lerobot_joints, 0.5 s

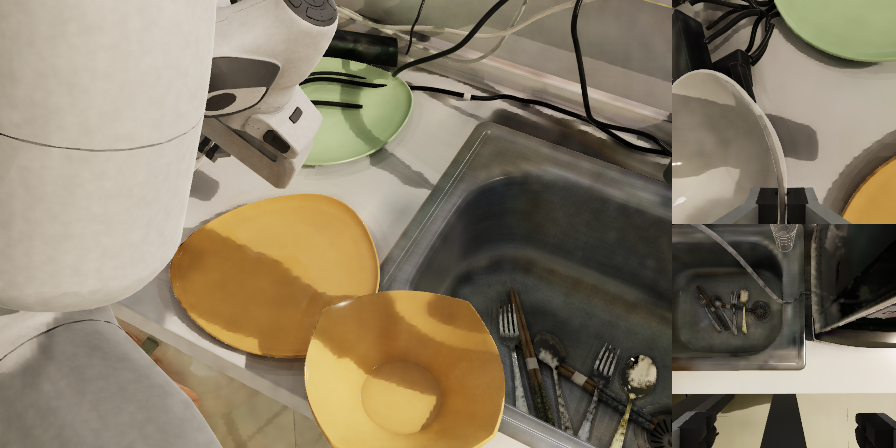R joints -1 -43 -1 -156 0 116 44, 330 -260 354, 5 1 -100, -2 -100 -1, 78. L joints -16 20 41 -143 54 162 11, 424 476 97, -1 50 -87, 9 -86 -49, 5. Camera -117 7 733, 59 32 -74, 49 -87 1
{"right_j1.pos": -0.9, "right_j2.pos": -43.3, "right_j3.pos": -0.9, "right_j4.pos": -155.9, "right_j5.pos": 0.1, "right_j6.pos": 115.8, "right_j7.pos": 44.5, "right_grip.pos": 100, "left_j1.pos": -15.6, "left_j2.pos": 20.3, "left_j3.pos": 40.7, "left_j4.pos": -142.5, "left_j5.pos": 53.7, "left_j6.pos": 161.6, "left_j7.pos": 10.7, "left_grip.pos": 6}

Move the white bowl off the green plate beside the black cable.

{"right_j1.pos": -0.9, "right_j2.pos": -43.3, "right_j3.pos": -0.9, "right_j4.pos": -155.9, "right_j5.pos": 0.1, "right_j6.pos": 115.8, "right_j7.pos": 44.5, "right_grip.pos": 100, "left_j1.pos": -8.7, "left_j2.pos": 21.4, "left_j3.pos": 42.8, "left_j4.pos": -143.0, "left_j5.pos": 52.7, "left_j6.pos": 162.9, "left_j7.pos": 9.8, "left_grip.pos": 0}
